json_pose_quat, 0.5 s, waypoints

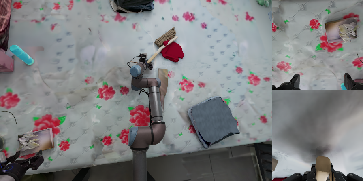R 1026 -298 28, 56 -49 -66, 66 76 0, 27. L 369 372 426, 48 1 -88, -1 100 1, 88. Camera 458 -4 1242, 25 -14 -96, -2 -99 14
{"right": {"position": [1.026, -0.298, 0.028], "rotation": [0.384, 0.318, 0.855, -0.145], "gripper": 0.027}, "left": {"position": [0.369, 0.372, 0.426], "rotation": [0.246, -0.004, 0.969, 0.004], "gripper": 0.088}}

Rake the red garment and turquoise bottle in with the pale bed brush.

{"right": {"position": [1.001, -0.325, 0.033], "rotation": [0.360, 0.411, 0.817, -0.186], "gripper": 0.000}}
